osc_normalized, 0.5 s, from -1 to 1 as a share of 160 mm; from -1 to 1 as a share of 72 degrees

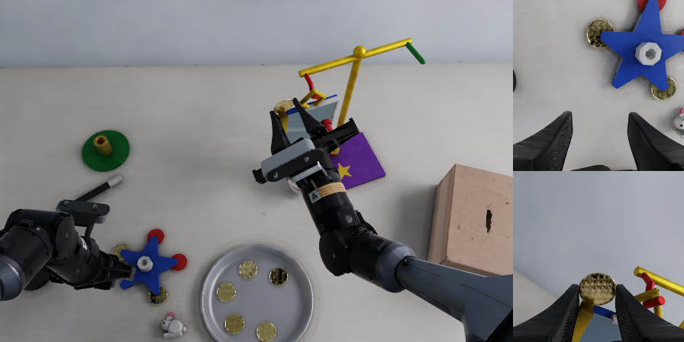R 408 -34 280, 93 36 6, 30 -85 42, 32. L 205 279 93, 1 0 -100, -13 -99 -1, 48. Camera 2 -2 862, 47 2 -88, 2 -100 -1

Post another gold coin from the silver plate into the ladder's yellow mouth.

[-0.003, 0.001, 0.002, 0.000, 0.000, 0.000, 0.58, 0.000, 0.000, 0.000, 0.000, 0.000, 0.000, 0.03]
